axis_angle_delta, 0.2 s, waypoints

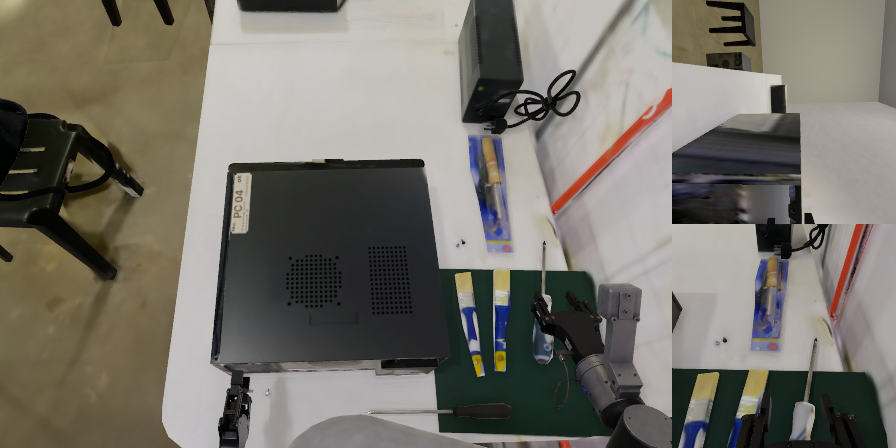R 394 -258 94, 82 17 -55, 20 -98 0, 47. L 150 209 166, 97 19 -11, 11 2 99, 28. Camera 112 63 831, 42 9 -90, 21 -98 0

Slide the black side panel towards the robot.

right position: 0.0 0.0 0.0; rotation: -0.61 -0.32 0.73 0.1; gripper: 4.7
left position: 0.7 0.2 0.4; rotation: -0.49 -0.85 0.21 0.4; gripper: 2.8
